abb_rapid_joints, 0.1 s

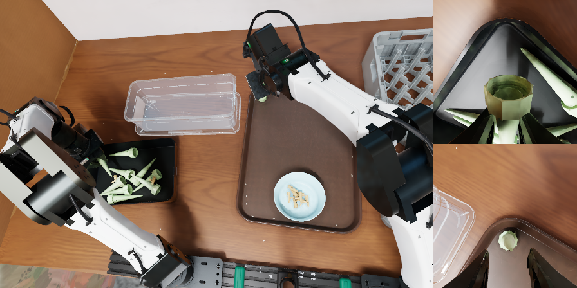R joints 37 131 110 -34 3 5, 483 72 106, 49 28 -83, 48 -88 -1, 32. L joints 46 121 92 -67 0 -1, 261 523 59, -6 -6 -100, 73 -69 -1, 17. Camera 40 24 754, 37 22 -91, 10 -98 -19
T_ROB_R: MoveAbsJ [36.7,131.3,110.1,-34.5,2.9,5.3], vmax, fine, tool0;
T_ROB_R: g_MoveTo 32.4;
T_ROB_L: MoveAbsJ [45.7,121.1,92.0,-66.8,0.2,-0.9], vmax, fine, tool0;
T_ROB_L: g_MoveTo 17.4;

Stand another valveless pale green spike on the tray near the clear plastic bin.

T_ROB_R: MoveAbsJ [35.9,111.3,81.2,-12.4,-9.4,-1.6], vmax, fine, tool0;
T_ROB_R: g_MoveTo 33.5;
T_ROB_L: MoveAbsJ [41.8,109.3,91.9,-75.1,6.1,-9.0], vmax, fine, tool0;
T_ROB_L: g_MoveTo 11.9;
